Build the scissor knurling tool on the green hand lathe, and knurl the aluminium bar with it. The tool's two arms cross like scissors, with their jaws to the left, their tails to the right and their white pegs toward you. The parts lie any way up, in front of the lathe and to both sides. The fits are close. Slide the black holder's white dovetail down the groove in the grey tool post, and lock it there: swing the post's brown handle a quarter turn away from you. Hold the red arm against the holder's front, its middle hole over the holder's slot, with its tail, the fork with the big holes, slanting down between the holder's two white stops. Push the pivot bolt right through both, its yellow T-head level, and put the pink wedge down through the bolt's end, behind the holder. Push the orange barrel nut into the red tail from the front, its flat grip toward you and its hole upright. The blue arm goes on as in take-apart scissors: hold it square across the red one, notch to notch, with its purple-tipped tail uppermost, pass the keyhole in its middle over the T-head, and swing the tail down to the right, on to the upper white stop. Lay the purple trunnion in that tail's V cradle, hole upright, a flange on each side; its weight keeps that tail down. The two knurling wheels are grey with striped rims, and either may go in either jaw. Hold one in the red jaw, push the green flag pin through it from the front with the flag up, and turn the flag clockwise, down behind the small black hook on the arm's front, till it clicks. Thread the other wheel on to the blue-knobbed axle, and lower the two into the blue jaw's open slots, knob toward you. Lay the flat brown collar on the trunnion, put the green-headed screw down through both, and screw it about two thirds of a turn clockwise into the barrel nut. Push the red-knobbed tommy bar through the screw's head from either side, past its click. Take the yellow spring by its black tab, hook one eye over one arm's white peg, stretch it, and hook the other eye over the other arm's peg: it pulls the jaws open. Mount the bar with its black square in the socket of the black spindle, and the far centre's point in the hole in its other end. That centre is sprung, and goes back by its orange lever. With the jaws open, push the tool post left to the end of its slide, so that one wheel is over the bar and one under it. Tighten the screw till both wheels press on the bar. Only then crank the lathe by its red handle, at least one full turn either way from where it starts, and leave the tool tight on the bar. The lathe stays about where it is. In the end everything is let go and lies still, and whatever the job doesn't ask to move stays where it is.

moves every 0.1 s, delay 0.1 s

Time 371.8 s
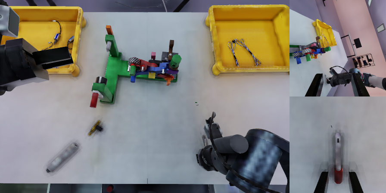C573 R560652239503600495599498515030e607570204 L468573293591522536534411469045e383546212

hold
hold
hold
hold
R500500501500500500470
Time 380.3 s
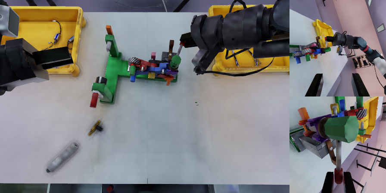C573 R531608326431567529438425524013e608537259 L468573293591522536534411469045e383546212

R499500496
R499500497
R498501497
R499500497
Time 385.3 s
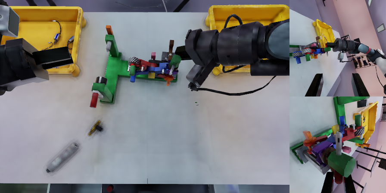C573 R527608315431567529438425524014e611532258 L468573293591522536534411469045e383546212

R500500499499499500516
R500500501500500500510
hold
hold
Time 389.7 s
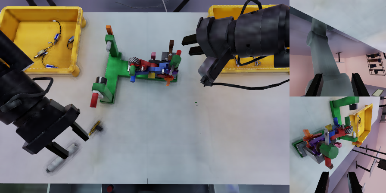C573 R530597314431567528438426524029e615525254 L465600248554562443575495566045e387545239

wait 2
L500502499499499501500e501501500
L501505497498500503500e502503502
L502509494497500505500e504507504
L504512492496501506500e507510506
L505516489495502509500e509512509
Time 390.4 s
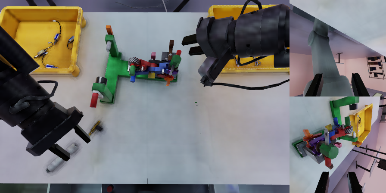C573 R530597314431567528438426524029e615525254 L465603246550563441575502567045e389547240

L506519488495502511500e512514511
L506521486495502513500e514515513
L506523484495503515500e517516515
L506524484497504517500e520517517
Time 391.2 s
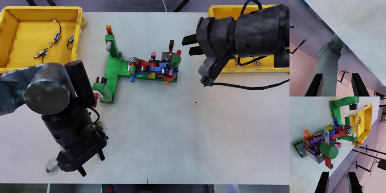C573 R530597314431567528438426524029e615525254 L467625233507575434565546560045e405560253

L498525496510506521500e532510521
L497524502514506521500e533508521
L496521507517506519500e534505520
L496519512519506517500e534503519
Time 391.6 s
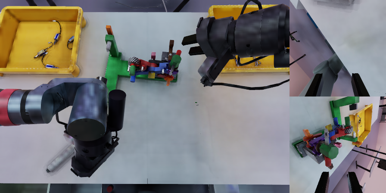C573 R530597314431567528438426524029e615525254 L466635234478584451553552567045e418563261

L495517517521506515500e534501517
L497514522523506513500e534499516
L498511525524505510500e533497514
L501509527524505507500e531496512
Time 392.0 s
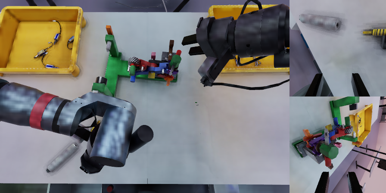C573 R530597314431567528438426524029e615525254 L464642243458589483548537579045e432563268

L501506528523505505500e529496510
L503503527521505503500e526495508
L504500526519505502500e523495507
L505499523517504500500e520495505
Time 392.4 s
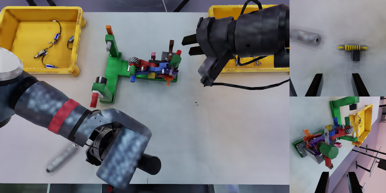C573 R530597314431567528438426524029e615525254 L464643253453588511551516585045e441561271

L505499518513503499500e515496504
L504499513509503500500e511497502
L503499508506502500500e507498501
L501499503e503499501
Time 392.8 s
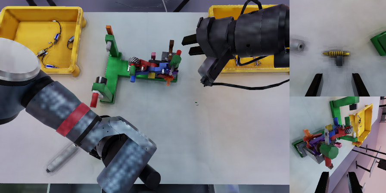C573 R530597314431567528438426524029e615525254 L466643260455584529554500584045e447560273

hold
hold
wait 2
L499504501499500500495
L498507502499500500495
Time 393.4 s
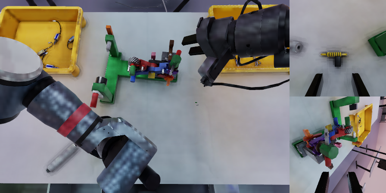C573 R530597314431567528438426524029e615525254 L466643260455584530555500584044e447560273

L496508503500500500495
L495507502500500500495
L495507502500500501495
L496506503500500501495e492507494
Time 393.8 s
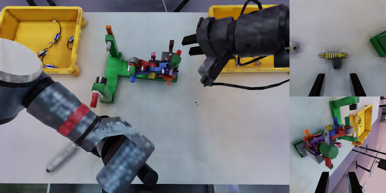C573 R530597314431567528438426524029e615525254 L465646262455584530555500583035e446561272

L497506502499500500495e490508494
L496505501
L496505502
L497504502
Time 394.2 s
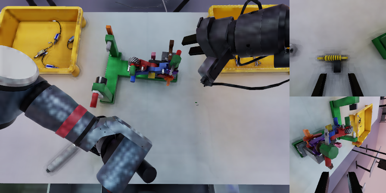C573 R530597314431567528438426524029e615525254 L464648262455584530556500583031e444562271

L496504501
L497504501e493507494
L497504501e492508493
L496503500
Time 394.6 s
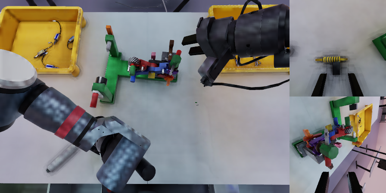C573 R530597314431567528438426524029e615525254 L464649263455584530556500583031e443563270

L497502501
L497503502
L498503501
L497503501
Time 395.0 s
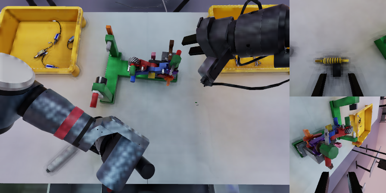C573 R530597314431567528438426524029e615525254 L463650263455584530555500583031e442565269

L497503501e494506494
L497503501e493507493
L497503500
L497503501
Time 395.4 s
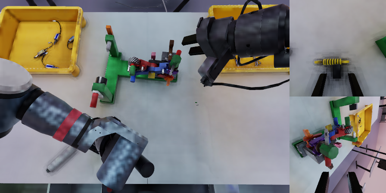C573 R530597314431567528438426524029e615525254 L463651263455584530556500583031e440566268

L497503502
L497502501
L497501500
L498501500
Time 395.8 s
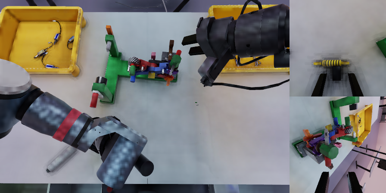C573 R530597314431567528438426524029e615525254 L463651263455584530555500583031e440566267

hold
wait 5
L500500500500499500469
L500500500500499500469
L500500500500500500485
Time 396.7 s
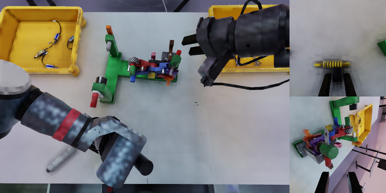C573 R530597314431567528438426524029e615525254 L462652263455584529555500584013e440566267

L500500500500500500487
L500500500500500500487
L500500500500500500487
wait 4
R505501500e502501497
R516502500500501500500e506501491
R529503501e510501485
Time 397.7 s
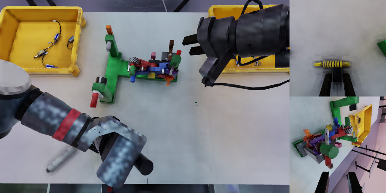C573 R532597314431567528438425523029e615525253 L462652263455584529555500584013e440566267

R535502501e511500483
R533501500e510499484
R522500499e507499489
R509501500e503500495
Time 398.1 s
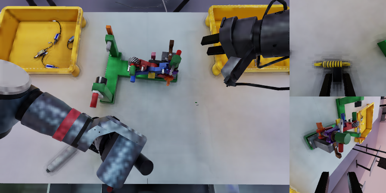C573 R545597314431567528438426524029e619525247 L462652263455584529555500584013e440566267

R502501500
hold
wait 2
L500479500
L500457500
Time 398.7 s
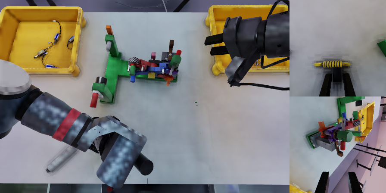C573 R545597314431567528438426524029e619524247 L462650263454584529555501584013e439565268

L503449502
L502449502
L502470501e505478515
L502491503e505490507
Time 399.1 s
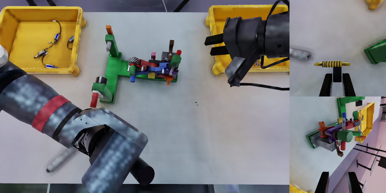C573 R545597314431567528438426525029e620525246 L462632263454584528554501584013e437557273

hold
L502500499
L502499499
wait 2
L502500501e501500500
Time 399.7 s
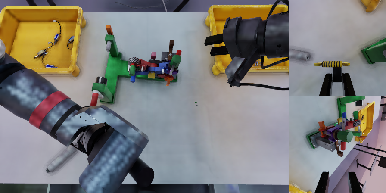C573 R545597314431567528438426525029e620525246 L462630264455584529555501584013e438555275

L506500504499504499490e502499501
L511500509498507499490e502497502
L517499513498510498490e504495503
L522498517498513497490e504494504
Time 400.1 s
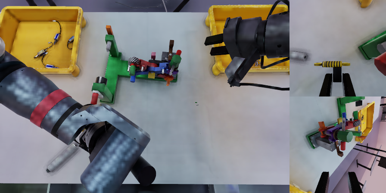C573 R545597314431567528438426525029e620525246 L466630266459586531563502577013e439554276

L525497521497515497490e505492505
L528495524497517498490e505491505
L531493526498519498490e506491505
L534491526499521497490e506490505
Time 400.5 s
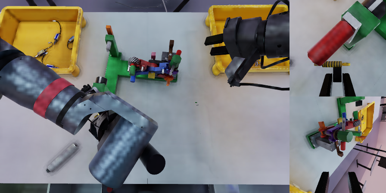C573 R545597314431567528438426525029e620525246 L476629273469589535580504560013e441551277

L535489527500522497490e506489505
L535487527501522498490e507489505
L534485527502521499490e507489505
L533484525502521499490e506490504
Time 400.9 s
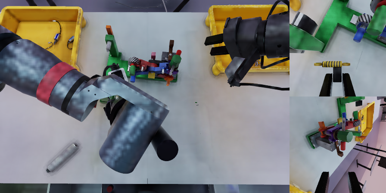C573 R545597314431567528438426525029e620525246 L491624284485590542595502530013e443547279

L532484523503520499490e505490504
L528484522504518500490e505491503
L524485519504516500490e505492503
L520487515503512500490e504493502
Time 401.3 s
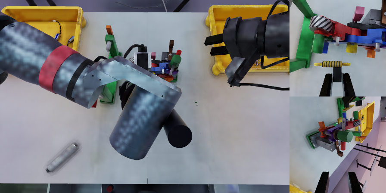C573 R545597314431567528438426525029e620525246 L505617293500588548600502497013e446543281

L514490512503508500490e503495501
L509494507502505500490e502498501
L503497504e501499500
L501499503
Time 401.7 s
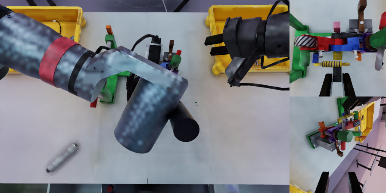C573 R545597314431567528438426525029e620525246 L508615296504587550599502488013e447541281

L500499502
L500500502
L500500502
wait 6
L501500501
L501500502
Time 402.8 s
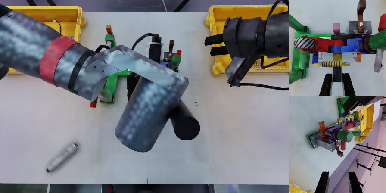C573 R545597314431567528438426525029e620525246 L508614296504586550599502488013e447541281

L501501502
L501501502
L501501501
L501501501
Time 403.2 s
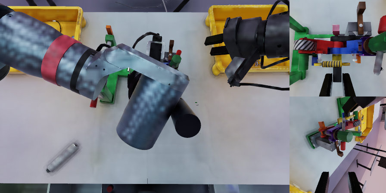C573 R545597314431567528438426525029e620525246 L509615297504586550599502488013e447541281

hold
L500501502
L501501502
L500500502
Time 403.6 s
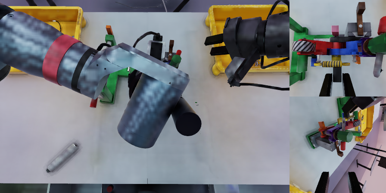C573 R545597314431567528438426525029e620525246 L509615298504586550599502488013e447541281

L500500502
L500500503
L500500504
L500500500
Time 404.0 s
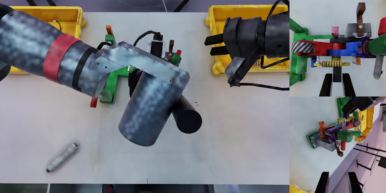C573 R545597314431567528438426525029e620525246 L509615298504587550599503488013e447541281

L500500500
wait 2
L500500499
L500499499500502499490
hold
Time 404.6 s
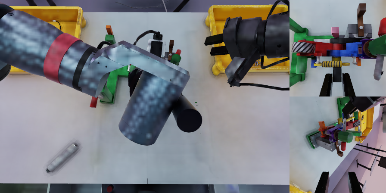C573 R545597314431567528438426525029e620525246 L509615298504586550599502488013e447541281

hold
hold
hold
hold
L499500501
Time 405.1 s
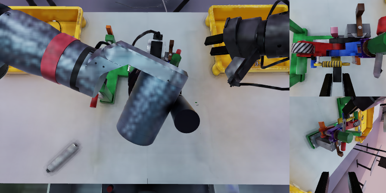C573 R545597314431567528438426525029e620525246 L509615298505586550599502487013e446541281

hold
L500500501
hold
L500500502
L500500502
L500500502
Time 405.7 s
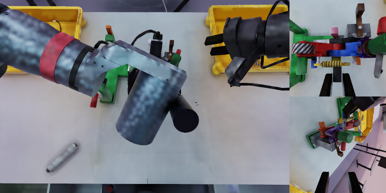C573 R545597314431567528438426525029e620525246 L509615298505586550599502486013e446541281

L500500500
hold
hold
hold
L500500500
L500499499500499500490
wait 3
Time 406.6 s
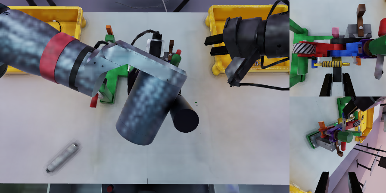C573 R545597314431567528438426525029e620525246 L509615298505586550599502487013e446541281

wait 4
L500500501
hold
hold
L500500502
L500500502
L500500503
L500500503
L500500502
L500500502
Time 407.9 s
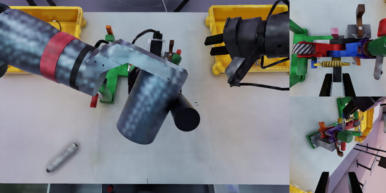C573 R545597314431567528438426525029e620525246 L509615299505586550599502487013e446541281

L500500503
L500500502
L500500502
L500500503
L500500503
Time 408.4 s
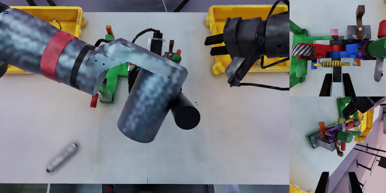C573 R545597314431567528438426525029e620525246 L509615299505586550599502487013e446541281

L499500503
L499500503
L499500502
hold
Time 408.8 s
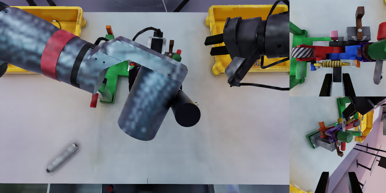C573 R545597314431567528438426525029e620525246 L510615300505586550599501487013e446540282

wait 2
L500500500500501500490
L502500499500503500490
L503500498500504500490
L503500498
